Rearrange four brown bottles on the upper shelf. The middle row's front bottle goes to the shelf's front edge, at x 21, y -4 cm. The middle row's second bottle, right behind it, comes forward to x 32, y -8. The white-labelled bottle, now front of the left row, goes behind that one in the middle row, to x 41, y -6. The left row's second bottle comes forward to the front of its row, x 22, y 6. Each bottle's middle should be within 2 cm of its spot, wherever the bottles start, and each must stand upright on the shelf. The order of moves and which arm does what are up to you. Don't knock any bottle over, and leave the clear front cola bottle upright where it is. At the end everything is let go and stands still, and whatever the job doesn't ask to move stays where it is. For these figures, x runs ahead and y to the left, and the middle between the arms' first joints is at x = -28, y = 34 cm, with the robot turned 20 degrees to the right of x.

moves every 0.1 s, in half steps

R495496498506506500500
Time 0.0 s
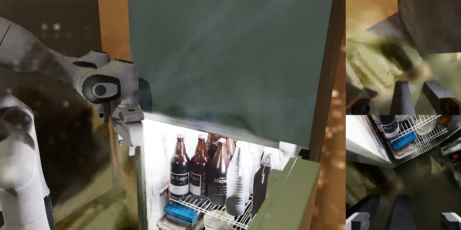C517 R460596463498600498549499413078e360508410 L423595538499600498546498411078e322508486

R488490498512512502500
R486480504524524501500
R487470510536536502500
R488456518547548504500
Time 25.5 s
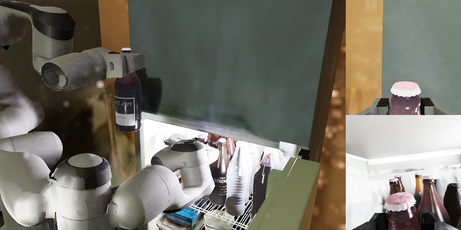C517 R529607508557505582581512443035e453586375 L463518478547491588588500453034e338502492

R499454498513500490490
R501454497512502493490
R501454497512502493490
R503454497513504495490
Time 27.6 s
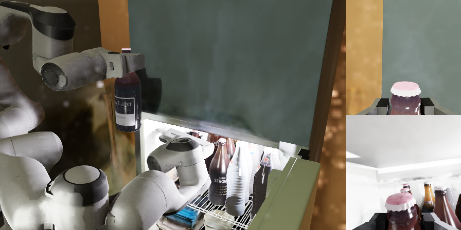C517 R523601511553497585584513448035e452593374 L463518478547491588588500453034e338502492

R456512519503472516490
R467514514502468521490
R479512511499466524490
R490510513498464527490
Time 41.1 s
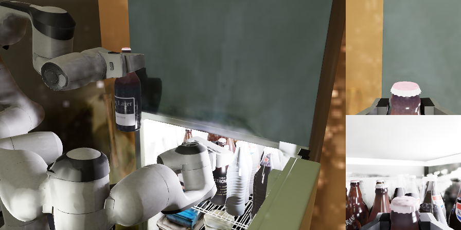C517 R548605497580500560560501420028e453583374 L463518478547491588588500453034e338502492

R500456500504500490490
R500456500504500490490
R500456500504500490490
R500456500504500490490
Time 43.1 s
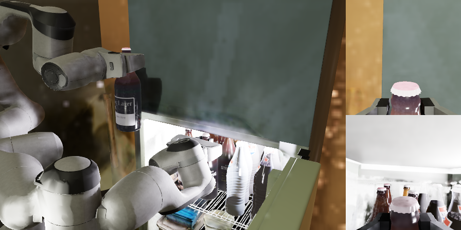C517 R530601501562497579579496438028e449586370 L463518478547491588588500453034e338502492

R388492491502442514490e479568485
R395492499502444514490e491562499
R415494521504456516490
R432492540509464516490
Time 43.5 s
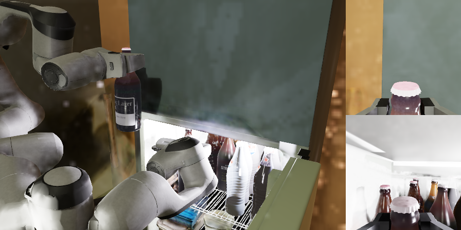C517 R515602499538505592592497462028e447589368 L463518478547491588588500453034e338502492

R452494557511476517490
R463496568511482521490
R474496563511488521490
R483498553510492519490
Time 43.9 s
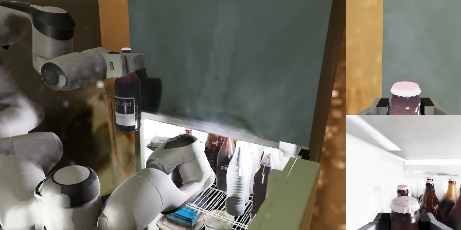C517 R508603506530506595595499470028e450590371 L463518478547491588588500453034e338502492

R495498535510496519490
R504496520510500518490
R509496511508500518490
R509494507508500518490
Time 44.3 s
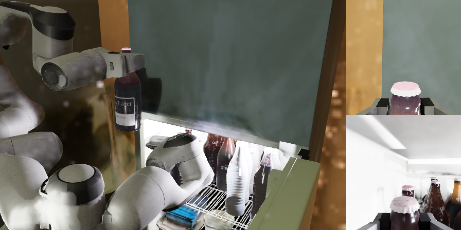C517 R507603509529505596596500471028e451590373 L463518478547491588588500453034e338502492

R508494508508500518490
R506494508510500518490
R502494510508498514490
R500496511507498510490
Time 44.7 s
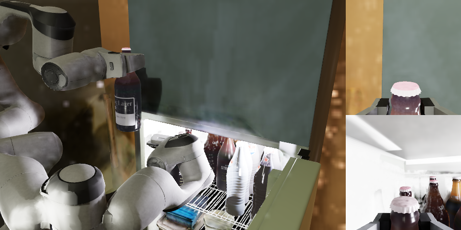C517 R508602509529505595595505470028e451591373 L463518478547491588588500453034e338502492

R499498509505498507490
R498500505
hold
R498500496
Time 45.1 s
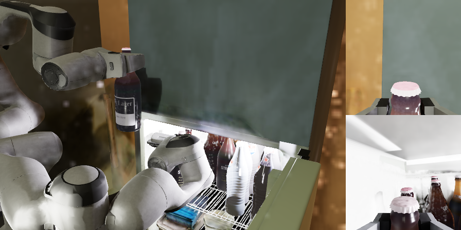C517 R508602510528504596595509471028e452592374 L463518478547491588588500453034e338502492

R500500494
R500498496
R498498496
R498498496
R498498496
R501508502
R504518505
R504528505497500499490
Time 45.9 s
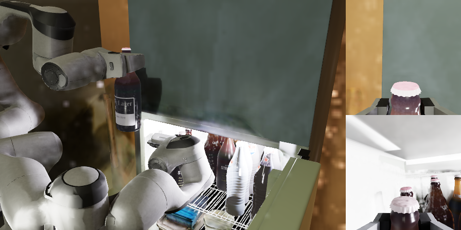C517 R509603510528504596595509471028e452593374 L463518478547491588588500453034e338502492

R504536505
R503542507495500498490
R501544508495500498490
R501540508495500498540
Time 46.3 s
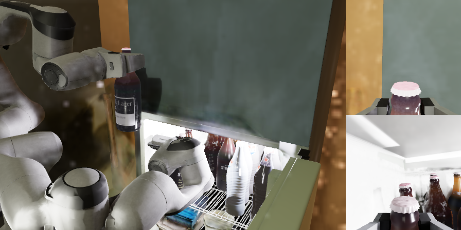C517 R509605510529505596595510471029e452594375 L463518478547491588588500453034e338502492

R501540508495500498540
R501540508495500498540
R501550508493500499526
R500552506491500499508
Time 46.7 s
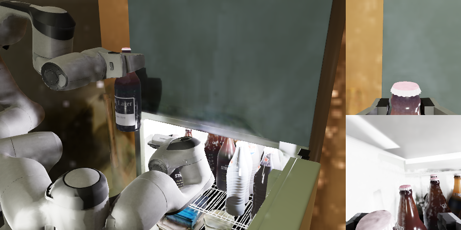C517 R509605510529504596595509471075e452594375 L463518478547491588588500453034e338502492

R500548506493500499505
R502532504
R501516502
hold
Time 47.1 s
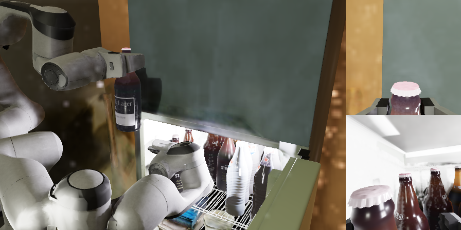C517 R509610511529507596595508471077e453595376 L463518478547491588588500453034e338502492

R499494492498498494500
R494490485496494491500
R486484471496488491500
R478478457494484492500
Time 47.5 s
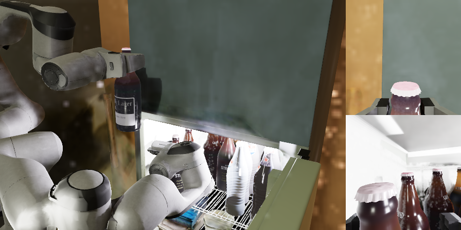C517 R508610510526508596596505474077e452595375 L463518478547491588588500453034e338502492

R478470442497484493500
R479468431497484493500
R494474429498492494500e472492464
R506480432500500496500e470494465
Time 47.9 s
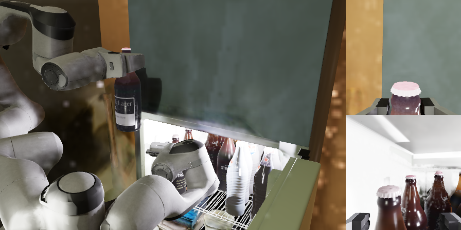C517 R506607502520509598598500480077e450595372 L463518478547491588588500453034e338502492

R531486439504514498500
R548492445504524500500
R569496453507536501500
R581494461510542502500
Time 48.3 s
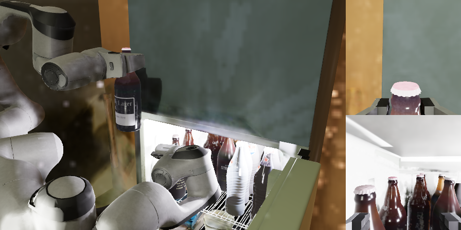C517 R515606495533507594594498467077e446595369 L463518478547491588588500453034e338502492

R588496472512546502500
R590496482513550499500
R589496491513550499500
R586494498514548496500
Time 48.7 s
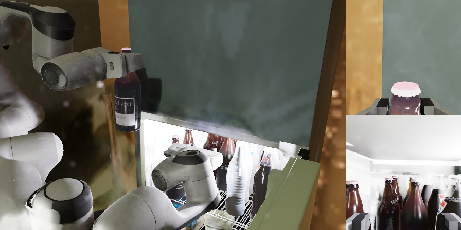C517 R531606492557500582582498443077e446596368 L463518478547491588588500453034e338502492

R581494511510546498500
R581494522508546499500e529452522
R568498532505540502500e537438530
R555498538502534504500
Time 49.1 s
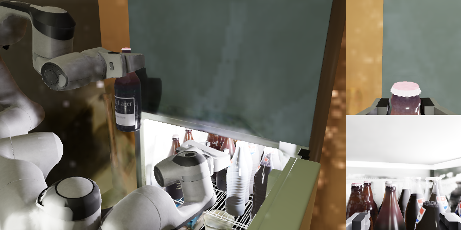C517 R543607496576494565565500424077e449596371 L463518478547492588588500453034e338502492

R537494530498524505500
R526490521495516504500
R516488506493508505500
R509490496493504503500e512424502
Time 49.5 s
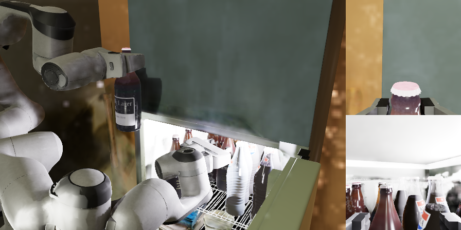C517 R547607500581493558558501419077e452594375 L463518478547492588588500453034e338502492

R505492491493502505500
R502492490495500504500
R500492494495500504500
R500492494
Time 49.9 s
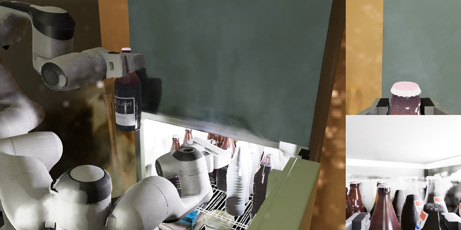C517 R548607500582495557557501418077e453592375 L463518478547492588588500453034e338502492

R500490496
R498488496
R497486497
R497488497
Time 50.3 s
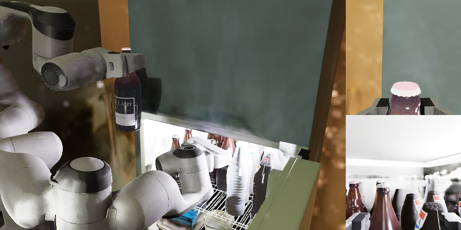C517 R548607500582496557557502418077e453588375 L463518478547492588588500453034e338502492

R497492497
R498496496
hold
hold
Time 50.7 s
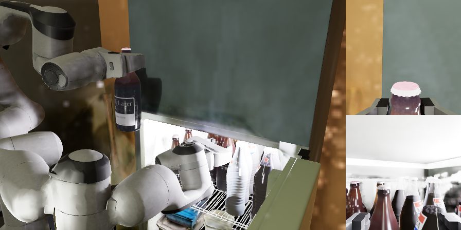C517 R548605499581497558558499418077e453584375 L463518478547492588588500453034e338502492

hold
hold
hold
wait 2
R509498501504506500500
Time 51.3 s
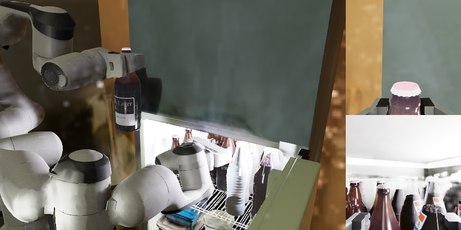C517 R548606499582497558558499418077e453584375 L463518478547492588588500453034e338502492

R518498501504514498500
R519498509504522498500
R516502522503526497500
R504502542501518497500
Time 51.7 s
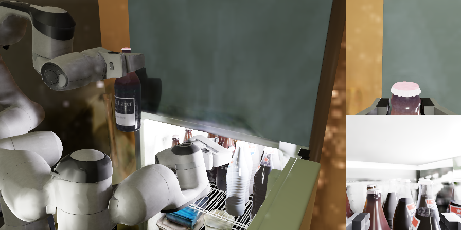C517 R550605499587494548548501412077e454584376 L463518478547492588588500453034e338502492

R495502556497510499500e527506538
R495502561496496500500e524502537
R498502557496486500500
R515504557494478500500
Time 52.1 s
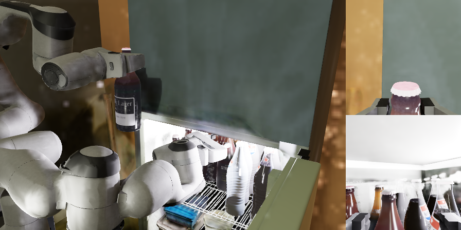C517 R548605507587494549549502413077e457584381 L463518478547492588588500453034e338502492

R532502556494474500500
R555498553494478500500
R566496554496484502500
R566496554498496501500
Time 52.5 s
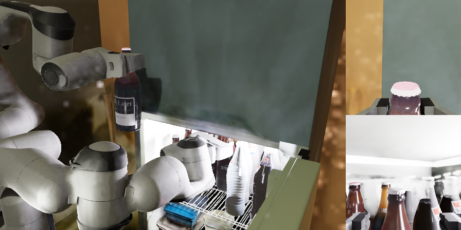C517 R553606513583497556556500417077e461584387 L463518478547492588588500453033e338502492

R561498557498504501500
R548498551498510501500
R539498542498512501500
R527500528497508499500e515504535
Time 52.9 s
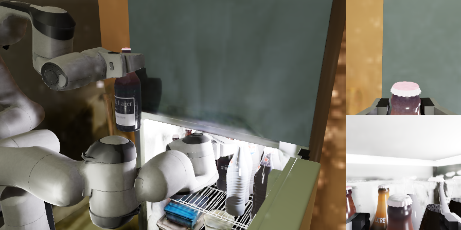C517 R558605520585497552552503415077e465584395 L463518478547492588588500453033e338502492

R519502514495504498500e509504522
R517504504493502499500
R515504500493502499500
R512504503495500498500
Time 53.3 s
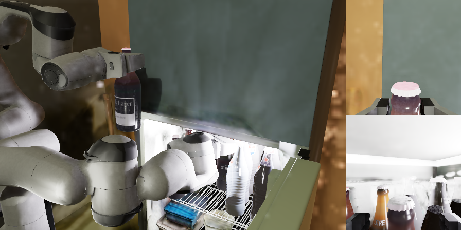C517 R560605520586497551551502414077e465584396 L463518478547492588588500453033e338502492

R510504504
R509504505
R505504507
R503504507
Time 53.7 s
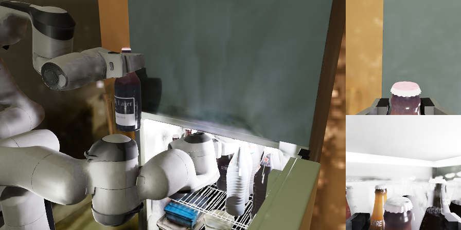C517 R561605520586497551551500414077e465584397 L463518478547492588588500453033e338502492

R500504506
R501504502
hold
hold
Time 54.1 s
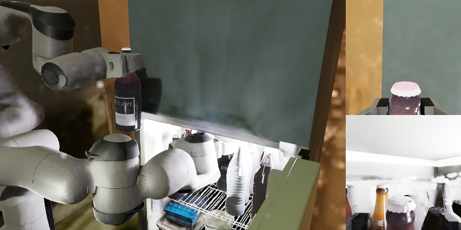C517 R561606521586497552552499414077e466584397 L463518478547492588588500453033e338502492

hold
hold
hold
hold
hold
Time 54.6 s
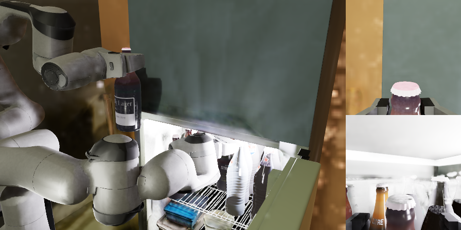C517 R561606521586498552552500414077e466585397 L463518478547492588588500453033e338502492

hold
R499496498
R499496498
R499496498500500500460
R499496498500500500460
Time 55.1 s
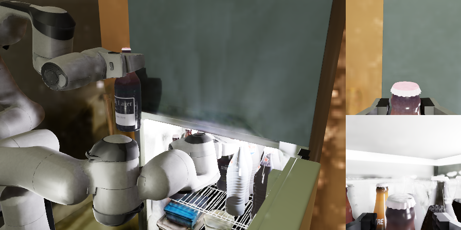C517 R561606521586498552552500414061e466585397 L463518478547492588588500453033e338502492

R499496498500500500460
R499496498500500500461
R499498498500502500471
R499498498500502500471
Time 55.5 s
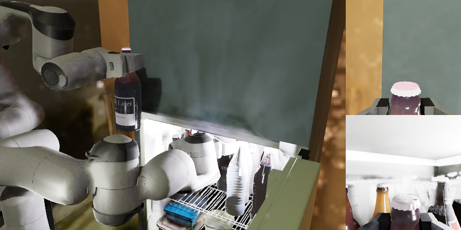C517 R561606521585498552552500415029e466585397 L463518478547492588588500453033e338502492

R499498498500502500471
R499476498503502497490
R499454498505502491490
R499456498505502491490
R499456498505502491490
R499456498503502492490
R497456499503500492490
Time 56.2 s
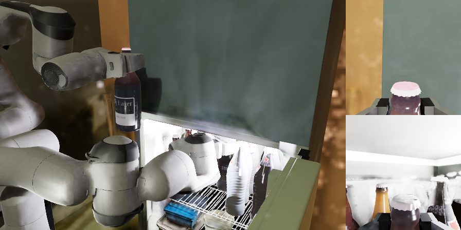C517 R561606521586498552552500414029e466585397 L463518478547492588588500453033e338502492

R498456501503500492490
R498456501503500492490
R497456503503500492490
R495462504503500492490
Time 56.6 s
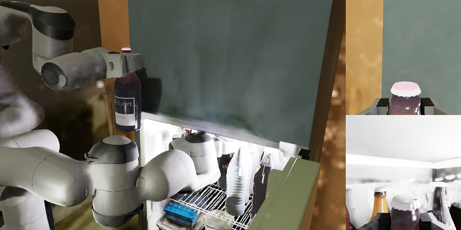C517 R561603520586496551551500414029e465585397 L463518478547492588588500453033e338502492

R495472504
R497488503
hold
R500504500
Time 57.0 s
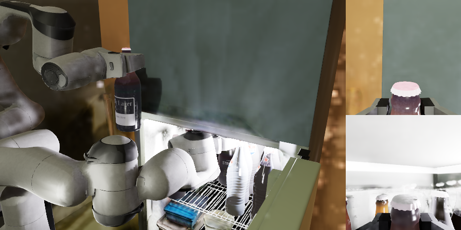C517 R560600521586493551551500414029e465585396 L463518478547492588588500453033e338502492

R502506499
R496506495499494503490
R490504491499490503490
R479504485501482502490
R467502479501476502490
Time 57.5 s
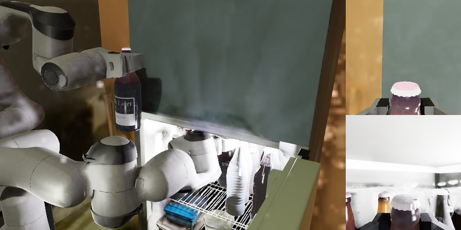C517 R559601520583494555555498417029e464585395 L463518478547492588588500453033e338502492

R459502470503478503490
R452498464505484502490
R451494460507496501490
R451490460508504503490
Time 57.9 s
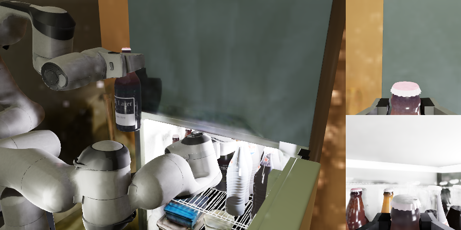C517 R554602515580494560560497420029e462585389 L463518478547492588588500453033e338502492

R460490456508506503490
R467492453506504504490
R475492445505498502490
R481492439505494502490
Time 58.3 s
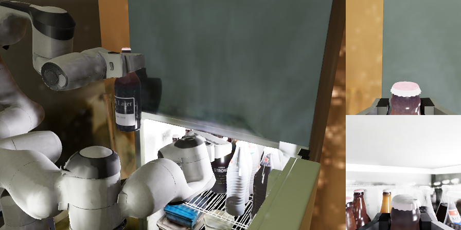C517 R548601507580493559559499419029e457585380 L463518478547492588588500453033e338502492

R475488437505488502490
R472482438508486503490
R460478441510488502490
R449476446510490504490
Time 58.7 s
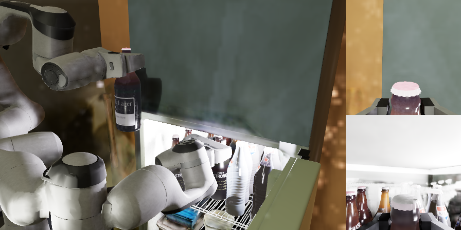C517 R545601497577493563563497422029e451585372 L463518478547492588588500453033e338502492

R440478441512494503490
R436480436512498503490
R441480421514504503490
R446480408514508503490
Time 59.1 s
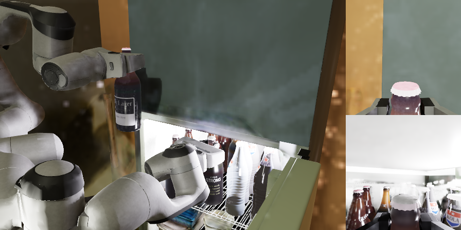C517 R536600487577493563563497423029e441585363 L463518478547492588588500453033e338502492

R447480390514514503490 L503512497
R446480377514520503490 L507526495
R449490380512524503490 L512554488
R454498385509526507490 L518582481502502499490
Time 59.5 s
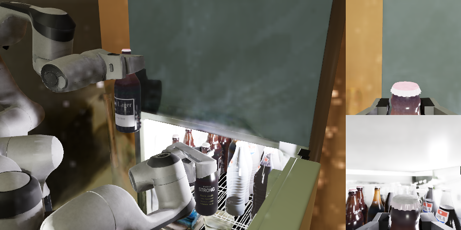C517 R529599468582493556556499417029e425585352 L463520477547491588588501452033e339502492

R465520391506530508490 L530622474
R479540394504532509490 L542650467499504498490
R501568389505540507490 L553672467501504497490
R516588385506544504490 L560680466501506497490
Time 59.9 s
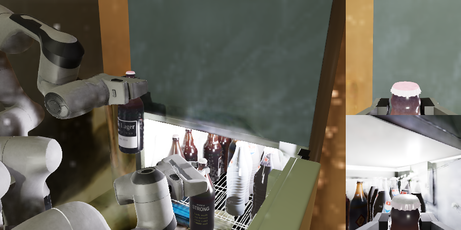C517 R526607450591495541541499409029e410586346 L467540473551493586586501449033e348502490

R531604389505542502490e454554493 L566680470505508496490
R539612397506536500490e472564501 L569676473506510493490
R541604418509526501490 L573670482506512493490
R546594433512518502490 L575668488505514491490
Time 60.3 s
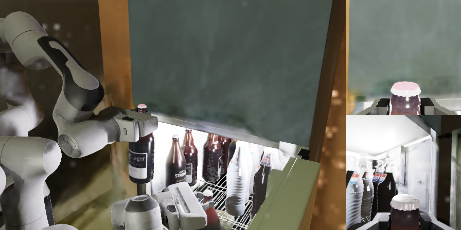C517 R530625433597497524523495403029e404590345 L477567470557494582582502443033e367504488

R544570455512512502490 L585660495503518492490
R540554470512508502490 L591652501503518492490
R529530492511504500490 L602630511501516493490
R521514509513500499490 L612614518500514494490
